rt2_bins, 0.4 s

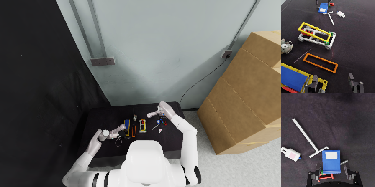R 545 -219 52, 4 0 -100, 100 5 4, 56. L 393 141 96, 25 -73 -64, -95 -33 0, 71. Camera -58 14 1181, 67 -3 -74, -7 -100 -3

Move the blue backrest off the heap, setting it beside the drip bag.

0 129 127 114 128 130 127 54 128 128 128 128 128 128 0
